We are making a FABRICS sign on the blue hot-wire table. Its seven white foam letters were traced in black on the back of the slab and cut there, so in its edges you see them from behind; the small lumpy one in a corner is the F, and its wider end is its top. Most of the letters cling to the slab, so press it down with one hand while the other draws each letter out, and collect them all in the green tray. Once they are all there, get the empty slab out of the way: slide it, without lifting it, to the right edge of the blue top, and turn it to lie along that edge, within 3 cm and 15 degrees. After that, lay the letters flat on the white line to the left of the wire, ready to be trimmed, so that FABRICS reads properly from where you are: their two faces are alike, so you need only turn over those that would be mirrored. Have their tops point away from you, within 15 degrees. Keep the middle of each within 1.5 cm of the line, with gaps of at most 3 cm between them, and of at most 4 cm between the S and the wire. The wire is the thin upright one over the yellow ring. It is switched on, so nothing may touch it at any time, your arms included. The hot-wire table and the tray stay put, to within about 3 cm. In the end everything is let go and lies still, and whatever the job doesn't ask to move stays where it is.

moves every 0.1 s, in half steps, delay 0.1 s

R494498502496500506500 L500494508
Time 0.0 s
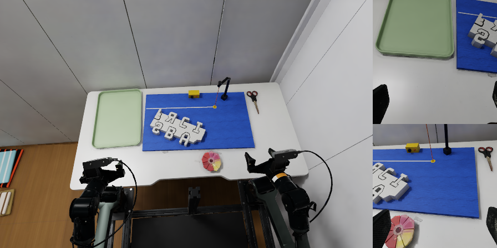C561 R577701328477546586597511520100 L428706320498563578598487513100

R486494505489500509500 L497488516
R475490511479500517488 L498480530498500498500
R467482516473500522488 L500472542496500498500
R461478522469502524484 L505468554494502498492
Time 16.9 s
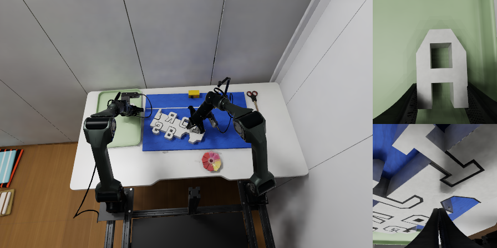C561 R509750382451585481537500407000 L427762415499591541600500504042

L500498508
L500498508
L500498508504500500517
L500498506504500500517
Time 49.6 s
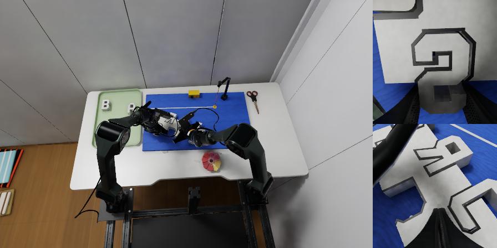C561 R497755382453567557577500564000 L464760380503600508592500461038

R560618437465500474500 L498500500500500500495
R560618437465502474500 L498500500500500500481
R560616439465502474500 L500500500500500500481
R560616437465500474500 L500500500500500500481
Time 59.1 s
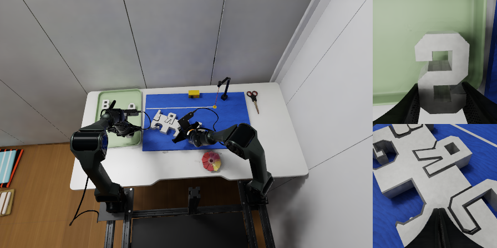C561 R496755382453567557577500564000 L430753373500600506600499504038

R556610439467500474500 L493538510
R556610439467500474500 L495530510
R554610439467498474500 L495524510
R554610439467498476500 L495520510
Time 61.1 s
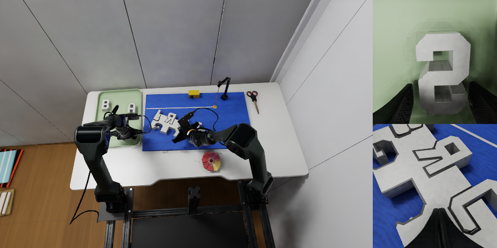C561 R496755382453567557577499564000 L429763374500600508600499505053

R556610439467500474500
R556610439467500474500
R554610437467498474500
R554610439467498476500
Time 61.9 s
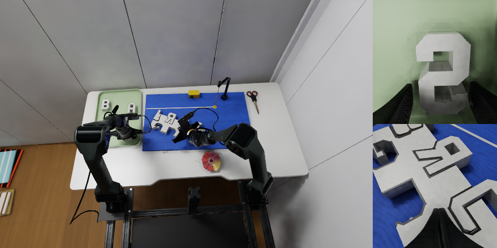C561 R496755383453567557577499564000 L429763374500600508600499505053

R554610437467498474500 L500482500
R556610437467498476500 L500464500
R556612437467500476500 L504438502
R556610439467500476500 L506418508500502500500
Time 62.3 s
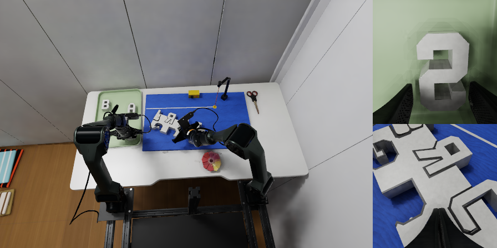C561 R496755383453567557577499564000 L429760374500600508600499505053

R556610439467498474500 L524422527504510500500
R556612439467498474500 L542436543506516500500
R556612439467498474500 L542456539504516500500
R556610439465500474500 L547466545504518500492
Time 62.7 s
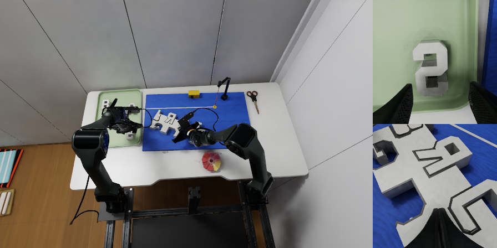C561 R496755383453567557577499564000 L433750380501599511600499500053

R556610439467500474500 L553474549504518500492
R554610437467498474500 L561478554504520500495
R556610437465498474500 L565482556502520500494
R556610439465500474500 L567484558502520500494
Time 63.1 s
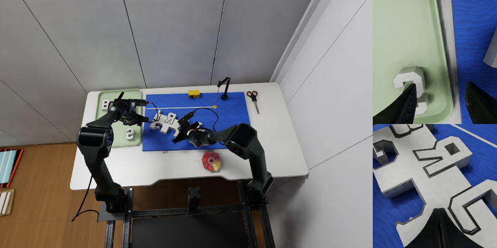C561 R496755383453567557577499564000 L442746389503599514600499490044

R556610437465500474500 L567488560502518500500
R554610437467498476500 L552490543502514500500
R556612437465498476500 L552494543502514500495
R556612439465500476500 L555494549502516502495
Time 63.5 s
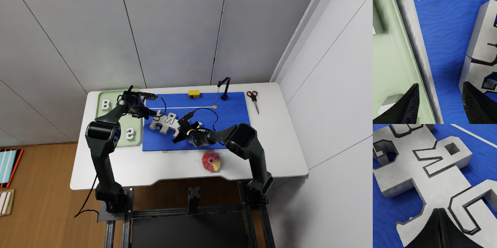C561 R496755383453567557577499564000 L451745398504599515598499482039

R556610439467500474500 L563496556504518502500
R556610439467500474500 L548496539502514502500
R556610439467498474500 L540500532502514500500
R556612437467498474500 L536502530502514500500
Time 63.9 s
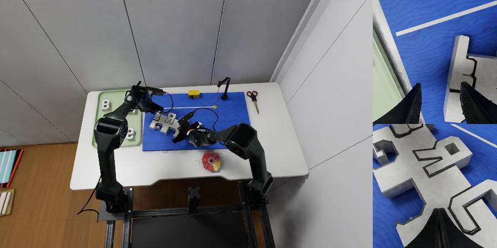C561 R496755383453567557577499564000 L459746406505598517597499475037

R556612437465498474500 L534502530502516502500
R556610439465500476500 L535502526502514502500
R556610437465500476500 L529500520502512500500
R556612437467500474500 L523500515502510500500
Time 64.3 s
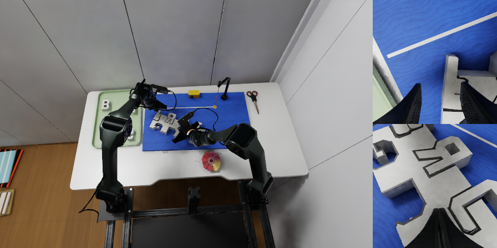C561 R496755383453567557577499564000 L464747411506598518595500468037

R556612437467498474500 L519502513502508500500
R556610437467498474500 L519502511502508500500
R556610439467498474500 L519500509500508500500
R556612439465498474500 L521500509500508500500
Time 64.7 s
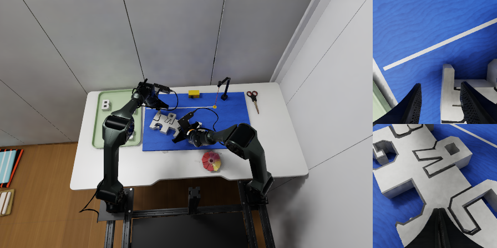C561 R496755383453567557577499564000 L466749413507598518593500464037

R556612437465498474500 L519498509500506500500
R556610437467500474500 L516498505
R556610439467500474500 L510496501
R556610439467498474500 L508494498
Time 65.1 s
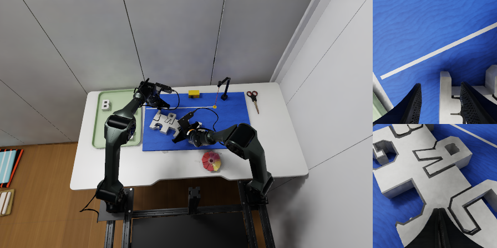C561 R496755383453567557577499564000 L467749415507598519593501463037

R556610437465498476500 L508494498
R556610437465498476500 L508494498
R556612437465500476500 L508494498
R556612439467500474500 L506496498
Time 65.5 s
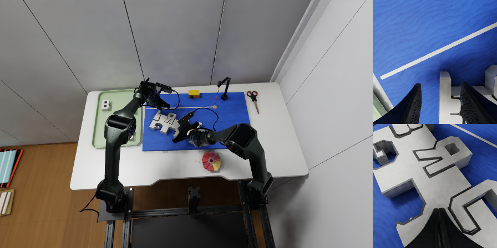C561 R496755383453567557577499564000 L467749415507598518593501462037

R556610439467500474500 L504498498
R556610437467498474500
R556612437465498474500
R556610437465500474500
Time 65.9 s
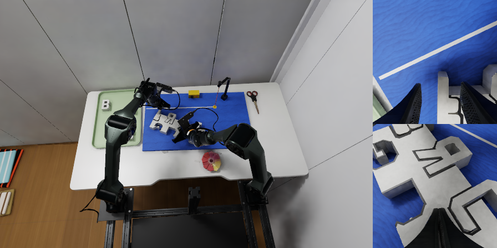C561 R496755383453567557577499564000 L468749414507598518592500462037

R556610437465500474500 L504510498502502500500
R556612437465498474500 L504520496502504500500
R556610437465498476500 L506534498
R556610437465500476500 L504540500502504500500
R556610439465500476500 L504540500
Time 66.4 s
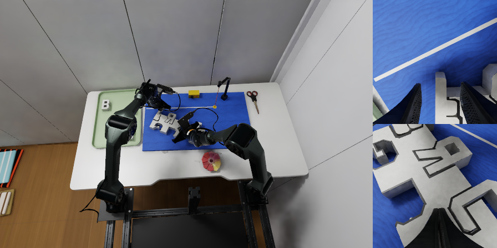C561 R496755383453567557577499564000 L468752414507598518592501460037

R556610439467498474500 L502534500
R556610437467498474500 L502528502
R556612437465498474500 L500524502
R556610439467498474500 L500524502
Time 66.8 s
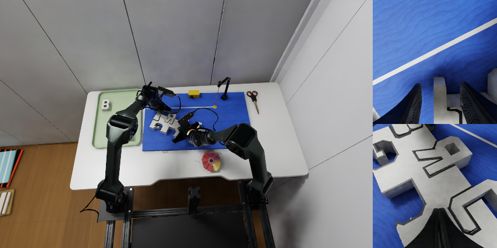C561 R496755383453567557577499564000 L469756414507598518591501459037

R556610439467498474500 L500524500
R556612437465498474500 L500522500
R556610437467500474500 L500518500
R556610437467500474500 L500516502
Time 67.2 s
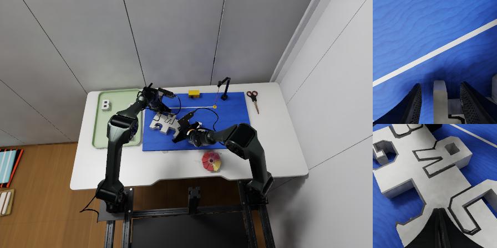C561 R496755383453567557577499564000 L469759414507598518591501459037

R556610437467498474500 L500512500500500498493
R556610439465498476500 L500510500500500498493
R556610437465498476500 L498506502
R556612437465500474500 L498506502
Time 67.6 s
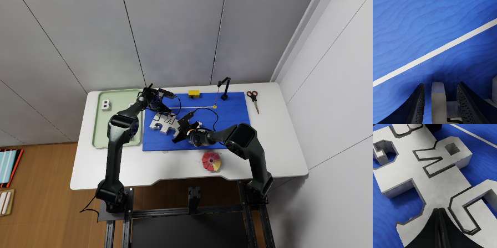C561 R496755383453567557577499564000 L469759413508598518591500459031

R556612437467500474500 L496506502
R556610437467498474500 L496506502
R556610437465498474500 L496506502502500500495
R556610437465498476500 L496504502500500500495
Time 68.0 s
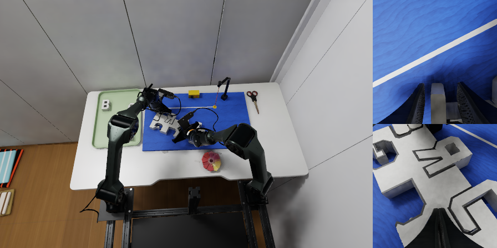C561 R496755383453567557577499564000 L469760414508598518591500459029

R556612437465500476500 L496502502
R556612437465500474500
R556610439467498474500
R556610437467498474500
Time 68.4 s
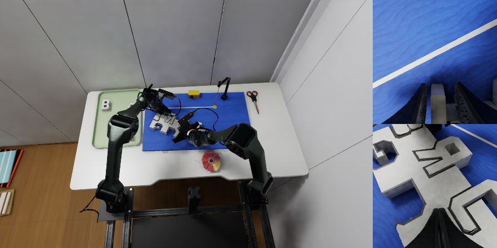C561 R496755383453567557577499564000 L469760414508598518591500459026

R556610437465500474500 L498500500500500502485
R556612437465500474500 L500500500500500502485
R556610437467498474500 L500500500500500500481
R556610437465498476500 L498500500500500500488
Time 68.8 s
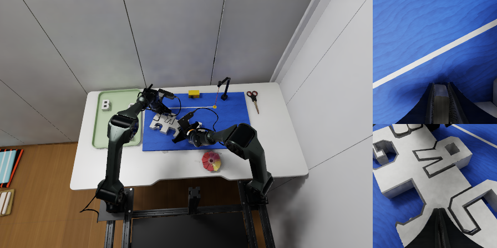C561 R496755383453567557577499564000 L469760414508598518591500459009

R556610437465500476500 L500500498500500500492
R556612439465500474500 L502498498500500500492
R556612437465498474500 L502500498500500500492
R556610437467498474500
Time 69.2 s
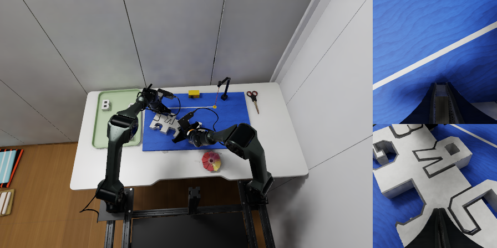C561 R496755383453567557577499564000 L468760414508598518591500459009

R556610437465498474500
R556610437465498474500
R556612437465500474500
R556612437465500474500
R556610437465498474500
R556610437465498476500
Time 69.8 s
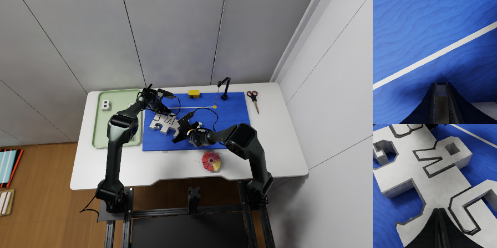C561 R496755383453567557577499564000 L469760414508598518591500459009

R556612437465500476500
R556610437465500476500 L500492502
R556610437467498474500 L500484506
R556612437467498474500 L500472506
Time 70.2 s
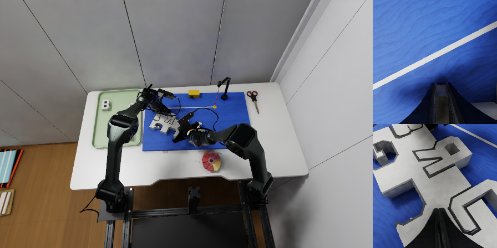C561 R496755383453567557577500564000 L469760414508598518591500459009

R556610437467498474500 L500460508
R556610437465500474500 L499452510
R556612439465498474500 L500444508
R556612437467498474500 L500444508
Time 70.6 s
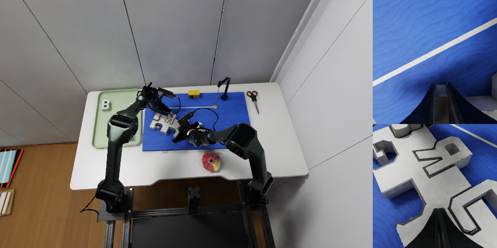C561 R496755383453567557577499564000 L469757414508598516591500459009

R556610437467498474500 L500448508
R556610437465498474500 L500462508
R556610437465500474500 L500472508
R556612437465500474500 L500480508
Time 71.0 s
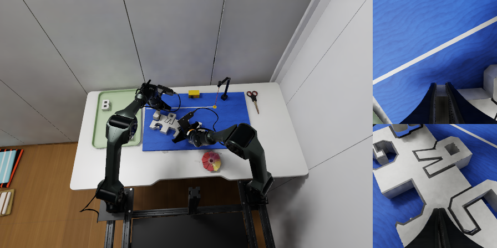C561 R496755383453567557577499564000 L469752414508598517591500459009

R556610437465498474500 L500482508
R556610437465498476500 L499482510
R556612437465498476500 L499482510
R556610437465500476500 L500484508
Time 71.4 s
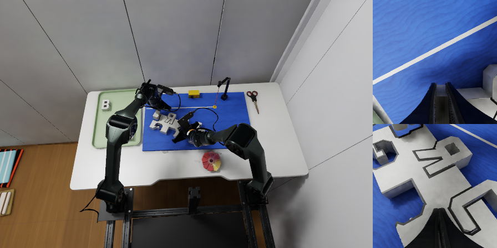C561 R496755383453567557577499564000 L469751414508598517591500459009

R556610437467500474500 L500490504
R556610437467500474500 L498494502
R556610437467498474500
R556610437465498474500
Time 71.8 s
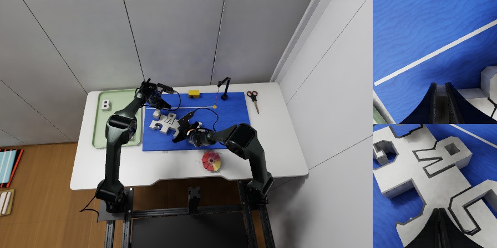C561 R496755383453567557577499564000 L469750415508598518591500459009

R556612437465500474500
R556612437465500474500 L496488500500498500492
R556610437465498474500 L496474500500496500492
R556610437465498476500 L484474497500480500492
R556612437465498476500 L474478492500466500492
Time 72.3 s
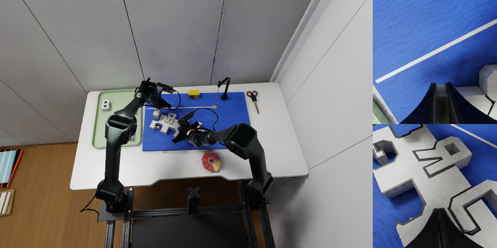C561 R496755383453567557577499564000 L469747415508598518592499462009

R556612437465500476500 L463490488500454500492
R556610437465500474500 L455502483498450500492
R556610437465500474500 L451506483500448500492
R556610437467498474500 L447506487500448500492
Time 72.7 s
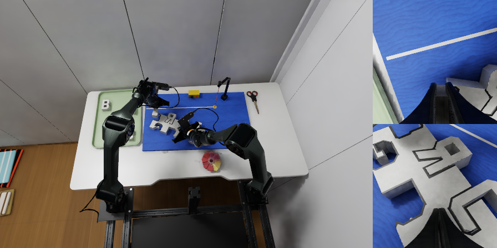C561 R496755383453567557577499564000 L463745412503598519599500487009

R556612437465498474500 L445506489502448500492
R556610437465500474500 L443506489502448498492
R556612437465500474500 L443506487502448498492
R556612437465498474500 L445506487502448498492
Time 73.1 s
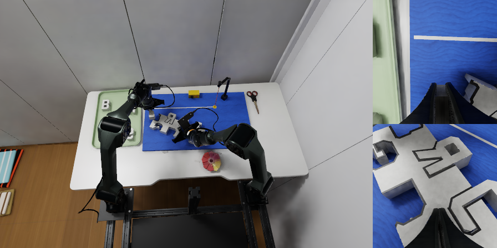C561 R496755383453567557577499564000 L455745409497598519599500516009

R556610437465498474500 L445508485502448500492
R556610437465500474500 L445508485502448500492
R556612437465500476500 L445510485502448500492
R556612437465498476500 L445510485502448498492
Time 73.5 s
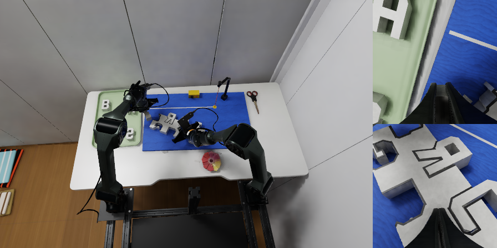C561 R496755383453567557577499564000 L447745406491598517590500544009

R556610437465498476500 L445510485502448498492
R556612437465498474500 L445510483500448498492
R556612437467498474500 L445512483500448500492
R556610437467498474500 L445512481500448500492
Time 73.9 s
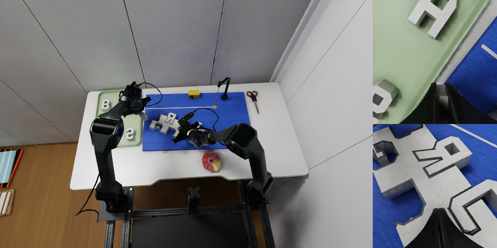C561 R496755383453567557577500564000 L439745404487598515573499569009

R556610437467498474500 L443514477498448500492
R556610437467500474500 L441514474498448500492
R556612437465500474500 L441514474498448500492
R556610437467498474500 L442516472496448500492
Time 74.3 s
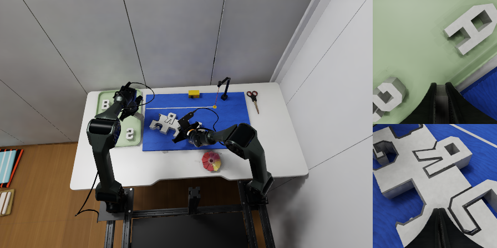C561 R496755383453567557577500564000 L431746402484598513550497587009

R556610437467498474500 L444516473496448500492
R556612437465498474500 L444516471496448500492
R556612437465500474500 L446518471496448500492
R556610437465500474500 L446520471494448500492
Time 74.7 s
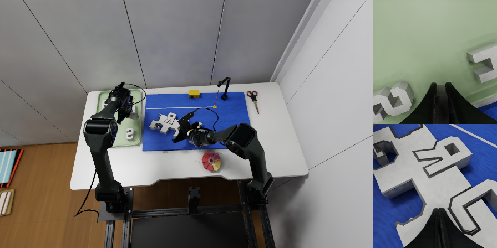C561 R496755383453567557577500564000 L423747399482598508522496597009

R556610437467498474500 L450522471494450500492
R556610437465498474500 L454524473494450500492
R556610437465498474500 L463532476494452500492
R556612437465500474500 L471538478494456500492
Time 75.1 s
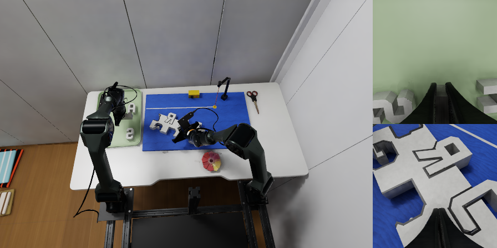C561 R496755383453567557577499564000 L416748396481598503494496600009

R556612437465500474500 L481550485494472500492
R556610437465498474500 L489554489494486500492
R556610437465498474500 L494554494496494500492
R556612437465498474500 L496548494
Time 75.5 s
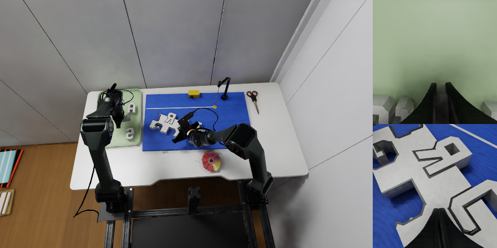C561 R496755383453567557577499564000 L414753395481598498482498598009

R556612437465500476500 L496544494
R556610437465500476500 L494542492
R556610437465500474500 L494540492
R556610437465498474500 L494538492
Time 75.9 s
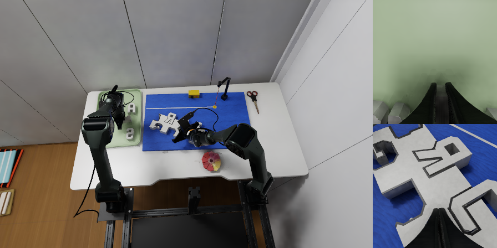C561 R496755383453567557577499564000 L414757395481598499481498598009

R556612437465498474500 L495536490
R556610437465498474500 L495534490
R556610437465498474500 L495532490
R556612437465498476500 L495528490
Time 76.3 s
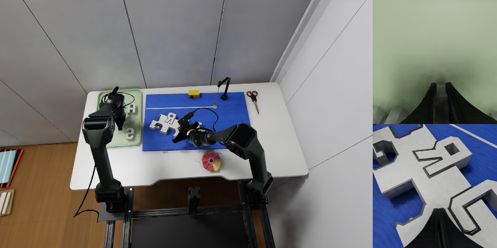C561 R496755383453567557577499564000 L414760395481598499481497598009

R556610437465498474500 L495524490
R556610437465500474500 L495522490494500502514
R556610437467498474500 L495522490
R556612437465498474500 L495520490496500502496
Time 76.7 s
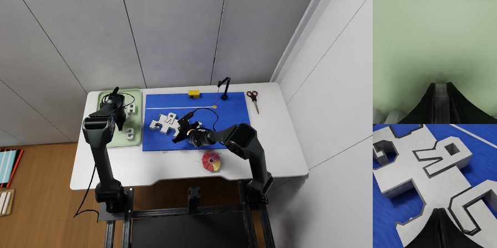C561 R496755383453567557577499564000 L414761395481598498481498598020

R556612437465500476500 L496514494498502500489
R556610437465500476500 L498510496
R556610437465500474500 L498506496
R556612437465498474500 L500504496
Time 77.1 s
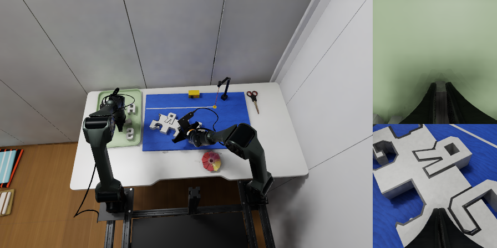C561 R496755383453567557577499564000 L413762395481598498481499598009

R556610437467498474500 L500504496
R556610437465498474500 L500504496498500500520
R556612437465498474500 L500504498498500500520
R556612437465498474500 L500500500498500500511
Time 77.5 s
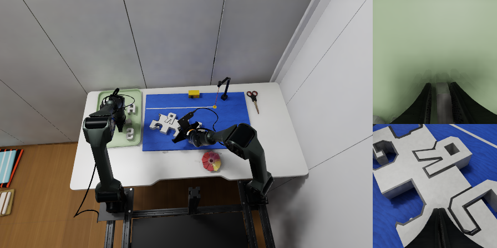C561 R496755383453567557577499564000 L413763394481598497481500598028

R556610437465498476500 L500496502
R556610437465498476500 L502494506
R556612437465500474500 L500494506
R556612437467498474500 L500496504
